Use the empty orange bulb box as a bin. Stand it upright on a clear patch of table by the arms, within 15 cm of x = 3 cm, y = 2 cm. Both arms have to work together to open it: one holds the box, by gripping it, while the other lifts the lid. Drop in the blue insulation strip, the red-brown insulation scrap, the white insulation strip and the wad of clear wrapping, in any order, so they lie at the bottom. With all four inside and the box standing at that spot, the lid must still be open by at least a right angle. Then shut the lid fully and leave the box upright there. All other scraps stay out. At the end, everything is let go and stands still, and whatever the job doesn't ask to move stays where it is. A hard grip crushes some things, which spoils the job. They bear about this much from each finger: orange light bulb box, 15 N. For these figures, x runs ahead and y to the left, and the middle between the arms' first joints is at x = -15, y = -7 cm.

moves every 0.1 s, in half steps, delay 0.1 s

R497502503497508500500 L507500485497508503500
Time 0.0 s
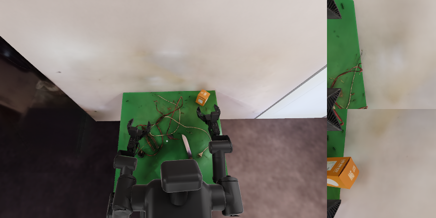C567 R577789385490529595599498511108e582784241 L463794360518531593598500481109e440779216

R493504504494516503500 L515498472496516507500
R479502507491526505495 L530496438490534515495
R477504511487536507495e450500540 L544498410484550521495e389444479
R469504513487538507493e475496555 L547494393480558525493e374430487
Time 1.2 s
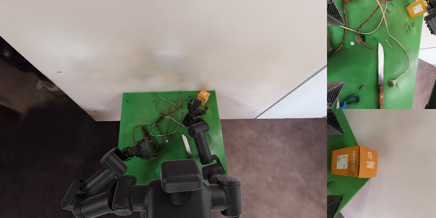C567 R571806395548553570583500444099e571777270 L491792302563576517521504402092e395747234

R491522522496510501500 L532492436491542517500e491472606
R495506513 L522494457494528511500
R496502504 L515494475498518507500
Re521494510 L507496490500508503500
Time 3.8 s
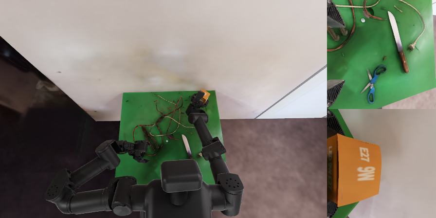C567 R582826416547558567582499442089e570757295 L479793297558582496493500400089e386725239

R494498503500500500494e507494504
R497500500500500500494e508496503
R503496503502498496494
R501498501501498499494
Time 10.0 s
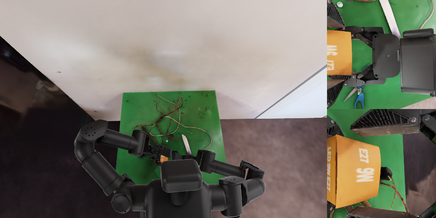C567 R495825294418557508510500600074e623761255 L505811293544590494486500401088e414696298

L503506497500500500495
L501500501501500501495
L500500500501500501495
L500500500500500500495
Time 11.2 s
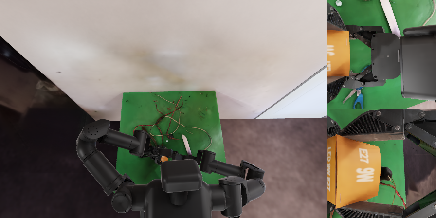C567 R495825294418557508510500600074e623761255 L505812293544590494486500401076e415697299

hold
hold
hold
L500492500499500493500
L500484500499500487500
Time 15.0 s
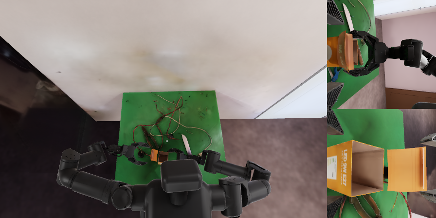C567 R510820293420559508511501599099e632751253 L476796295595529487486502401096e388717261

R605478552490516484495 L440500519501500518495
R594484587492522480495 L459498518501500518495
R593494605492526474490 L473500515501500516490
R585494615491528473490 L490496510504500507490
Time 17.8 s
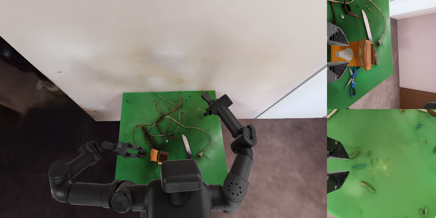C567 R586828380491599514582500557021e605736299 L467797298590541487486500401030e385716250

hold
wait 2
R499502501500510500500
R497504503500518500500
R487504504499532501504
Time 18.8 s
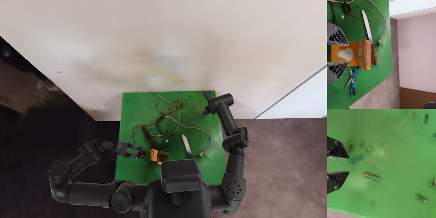C567 R587830382500599517599497516026e594740302 L467797298590541487486500401030e385716250

R479510504497550508505e467498512
R486506505497550506507
R481504507500552506505
R477508505500552506507
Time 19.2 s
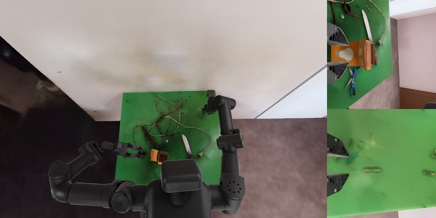C567 R586831383506599515598498479033e588742303 L467797298590541487486500401030e385716250

R479514501498550507505
R480510502498550507507
R482510504500550506505
R483510502498548504507
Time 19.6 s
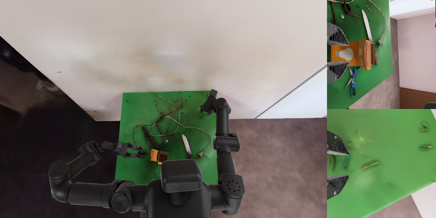C567 R585832384509599513586499449040e584745302 L467797298590541487486500401030e385716250

R483510505498546504505e485514495
R486512505500534503505e492504500
R499518499499522499500
R502524496499512499500
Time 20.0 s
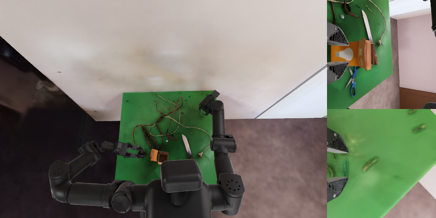C567 R584836385510599510569500428045e581747302 L467797298590541487486500401030e385716250

R494530497
R494526500
R496520501
R497508503e492460521
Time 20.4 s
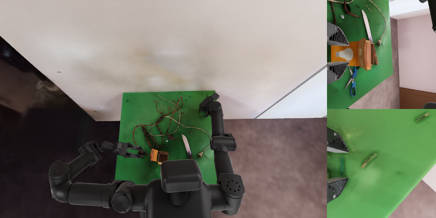C567 R583841385510599510568501427046e580744304 L467797298590541487486500401030e385716250

Re495476513
R504502499e496486507
R507502499e496488507
R506502497
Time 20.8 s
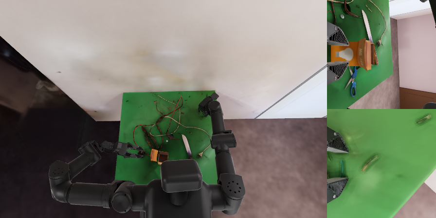C567 R582841385510599510569501428046e580741305 L467797298590541487486500401030e385716250

R504502499
hold
hold
hold
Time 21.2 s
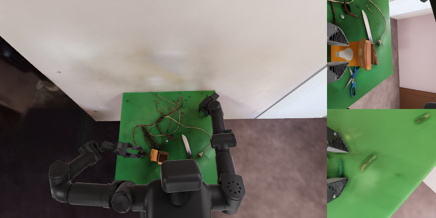C567 R583841385510599510569500427046e580740306 L467797298590541487486500401030e385716250

hold
hold
hold
Re500506497
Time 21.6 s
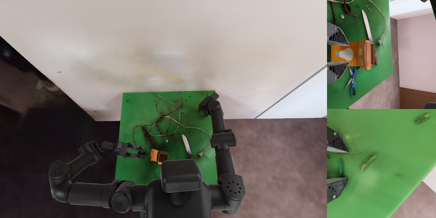C567 R583841385510599510569500427047e580740306 L467797298590541487486500401030e385716250

Re500508497
R493502496
R492502497
R494502497
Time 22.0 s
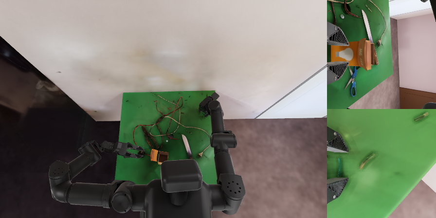C567 R583841385511599510568500427047e580740306 L467797298590541487486500401030e385716250

R496500498499498501495
R497498500499498501495e500496503
R499498499500500500490
R489500497498502504490e502514493
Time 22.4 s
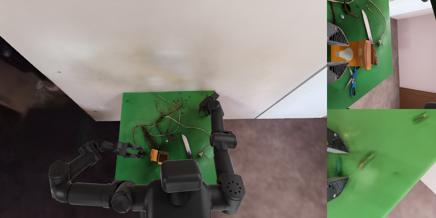C567 R583840385510599510569500427040e579741305 L467797298590541487486500401030e385716250

R494500500501500501490
R499500499500500500490
R500502500500500500490e503496503
R501502499499500499490e503490506
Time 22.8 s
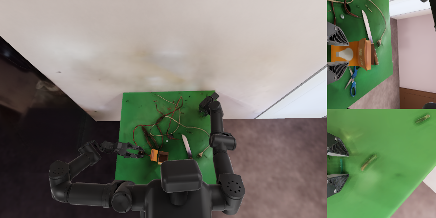C567 R583840385510599510568501427032e579742305 L467797298590541487486500401030e385716250

R503502497499498499495
R502502496499500499495
R502502496500500500495e503512494
R502502496500500500505
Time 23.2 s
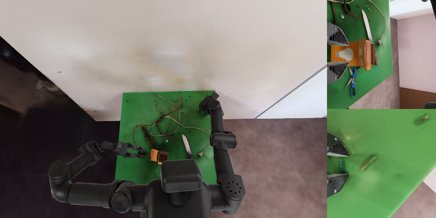C567 R583840385510599510569500427032e580740306 L467797298590541487486500401030e385716250

Re501504499
Re500494503
R506502497e498492504
R506502497e498492504
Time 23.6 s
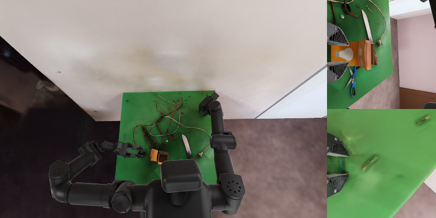C567 R582840385509599510569501428032e580742305 L467797298590541487486500401030e385716250

R506502497
R506502497
R506502497
R506502497
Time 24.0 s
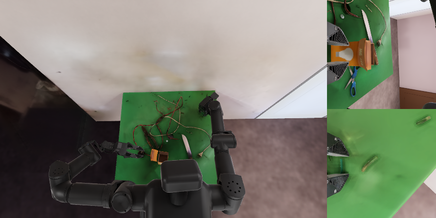C567 R582840385510599510569501428032e580741305 L467797298590541487486500401030e385716250

R506502497
R506502497
R506502497
R504484499
R504466499
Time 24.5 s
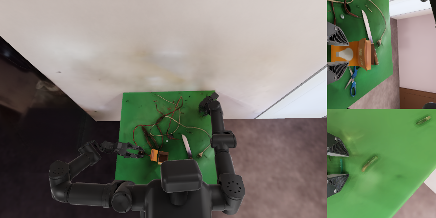C567 R583839384511599509569499427032e580746302 L467797298590541487486500401030e385716250

R482438490503492503500
R467418477504482502500
R439432445507464502500
R413448420508450503500
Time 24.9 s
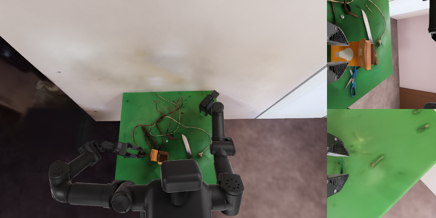C567 R575825379507599513579503439032e588755294 L467797298590541487486500401030e385716250

R407460400506444500500e667498437
R407466368500434492500e669470451
R378480329495422491500e635468456
R375482321493420493500e597468468
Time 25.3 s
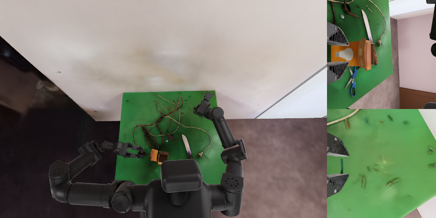C567 R562816366503598521593505465032e601757287 L467797298590541487486500401030e385716250

R391474352499428496500
R401460382504436499500
R399458383503440500500e520468512
R402456383501440499500e511462526
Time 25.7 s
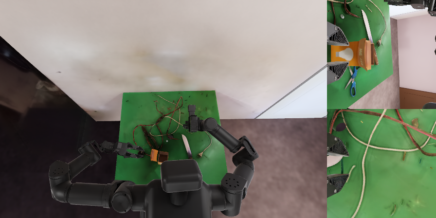C567 R542810343496597523600503508033e611752286 L467797298590541487486500401030e385716250

R406456385501438499500
R406456382501438499500
R404460379501438499500e472466543
R404462379503438500500e461466549
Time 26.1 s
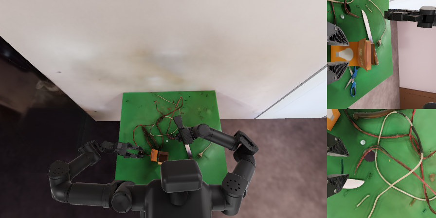C567 R524801324488597523589501545033e608746292 L467797298590541487486500401030e385716250

R405476378503438500500
R408490375503436503500
R419502384501442504500e441488534
R429506394500448503500e444478534
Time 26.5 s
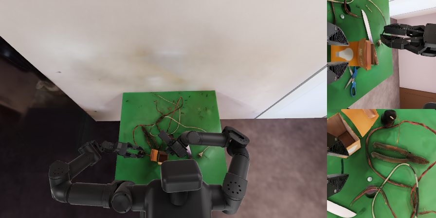C567 R505798305476595519565501576033e598743299 L467797298590541487486500401030e385716250

R458516424501464499500
R476526440499478499500
R494530456496490498500e491488508
R501530463496492498500e498480510
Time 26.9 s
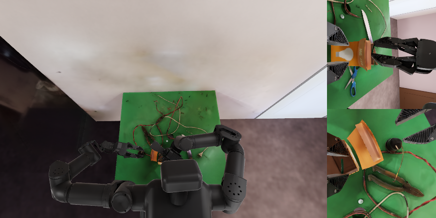C567 R497803297473595518553499585033e592741303 L467797298590541487486500401030e385716250

R509516475497494497500
R509506472494496497500
R509502475496496498500
R509502475496496498500
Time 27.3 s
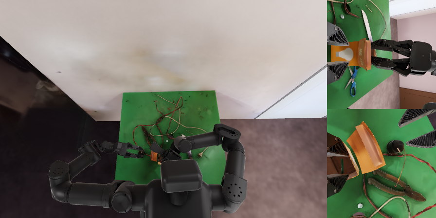C567 R497804297473595518553499585033e592739304 L467797298590541487486500401030e385716250

R508502473496496498500
R508500470494496497500
R506502480
R502500490
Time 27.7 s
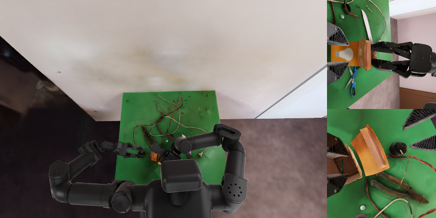C567 R498805295474595516552500585033e592739304 L467797298590541487486500401030e385716250

R500500492
R500500494
hold
hold
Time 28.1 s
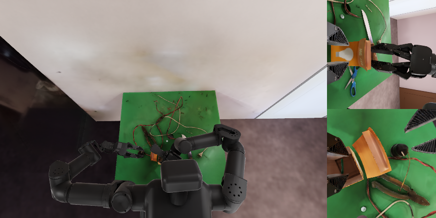C567 R498804294474595516551500586033e592739304 L467797298590541487486500401030e385716250

hold
hold
R500500500500500500514
R500500500500500500510
R500500500500500500507
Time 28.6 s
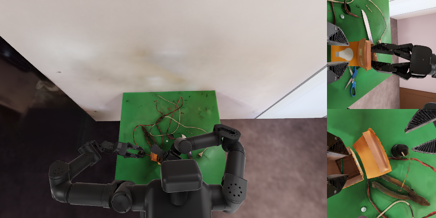C567 R498804294474595516551500586041e591738304 L467797298590541487486500401030e385716250

Re501470513
R501484507e501454518
R504468518
R525472537500500497500
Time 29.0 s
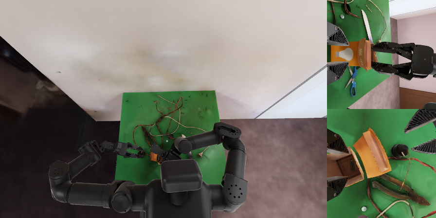C567 R499801295474596515551500586042e594732305 L467797298590541487486500401030e385716250

R550480558499498496500
R579502579497500494495e564450491
R594518587496502493495e567460483
R606528593496502490490
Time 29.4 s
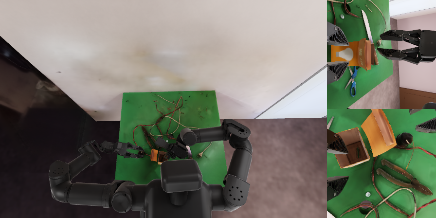C567 R512802307478597512549500587039e601727305 L467797298590541487486500401030e385716250

R601528588496500490490
R601528588496502490490
R601528586496502490490
R600530584495502491490
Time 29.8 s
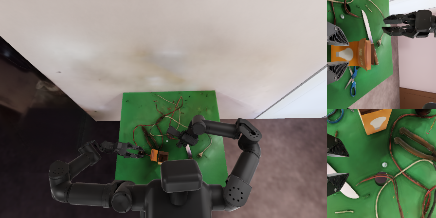C567 R535810325486599508547500589025e610724301 L467797298590541487486500401030e385716250

R596534580495500491490
R585548571496502493491
R574562560496502496494e511488495
R559564541496500496500e506484500
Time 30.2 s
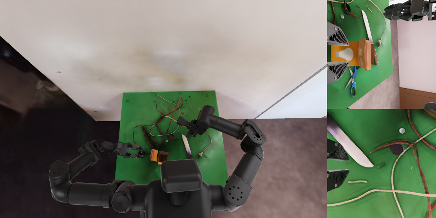C567 R551820339490599505546500589016e613725299 L467797298590541487486500401030e385716250

R553556535497500494500
R532538522
R518524513
R507510507
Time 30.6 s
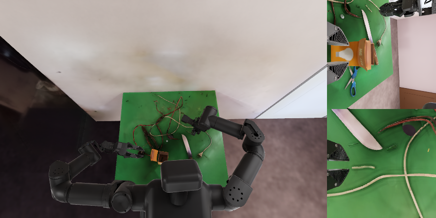C567 R557827343492600504546500589015e613724299 L467797298590541487486500401030e385716250

R503502503
hold
hold
R489512503499496496500
R479524507496492493500
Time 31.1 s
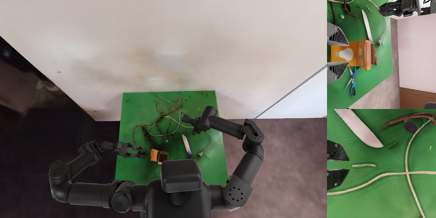C567 R557829344494600503545500589015e610725300 L467797298590541487486500401030e385716250

R472534505496492493500
R476538507496494493500
R486538503496496496500
R492536500
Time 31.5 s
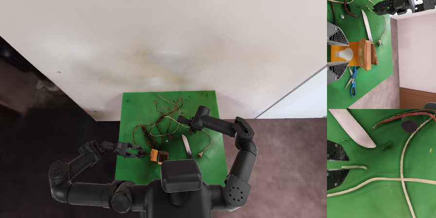C567 R552835345498600501542500591015e604727303 L467797298590541487486500401030e385716250

R501532499
R500528497
R500514500
R499504499
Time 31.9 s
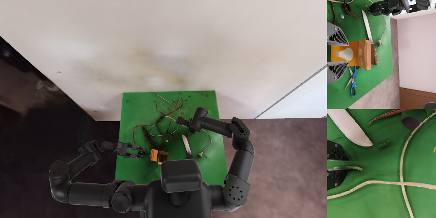C567 R553840345498600501542500591015e602730304 L467797298590541487486500401030e385716250

hold
hold
R499500501500500500495
R499498501500500500495
R499498501500500500493
